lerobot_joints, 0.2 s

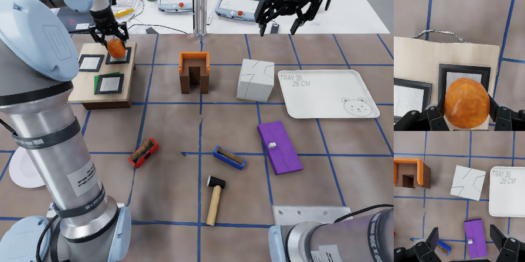R joints 92 -90 88 -96 -89 -2, 528 -211 358, 11 2 -99, 8 -100 -1, 82. L joints -81 -123 -73 -75 90 0, 721 352 158, -1 -1 -100, 15 -99 0, 61. Camera 4 -2 725, 49 2 -87, 2 -100 -1
{"right_j1.pos": 91.9, "right_j2.pos": -89.6, "right_j3.pos": 87.8, "right_j4.pos": -95.8, "right_j5.pos": -88.8, "right_j6.pos": -2.2, "right_grip.pos": 100, "left_j1.pos": -81.4, "left_j2.pos": -123.0, "left_j3.pos": -73.0, "left_j4.pos": -75.1, "left_j5.pos": 90.1, "left_j6.pos": 0.1, "left_grip.pos": 75}

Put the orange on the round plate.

{"right_j1.pos": 91.9, "right_j2.pos": -89.6, "right_j3.pos": 87.8, "right_j4.pos": -95.8, "right_j5.pos": -88.8, "right_j6.pos": -2.2, "right_grip.pos": 100, "left_j1.pos": -81.4, "left_j2.pos": -122.0, "left_j3.pos": -70.9, "left_j4.pos": -77.9, "left_j5.pos": 90.2, "left_j6.pos": 0.1, "left_grip.pos": 25}
